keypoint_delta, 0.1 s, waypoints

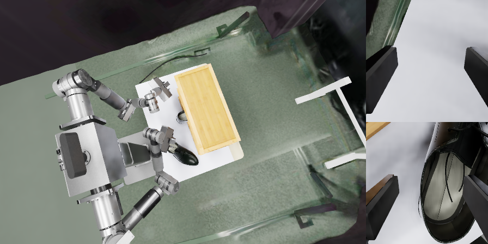R -61 1217 72, 39 91 -11, -30 1 -95, 48. L -108 1195 456, 22 83 51, 63 27 -73, 48. Camera 1358, 1 99 17, 100 -1 0

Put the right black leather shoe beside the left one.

R497501505501500503498500495 L500500500503501497497499503
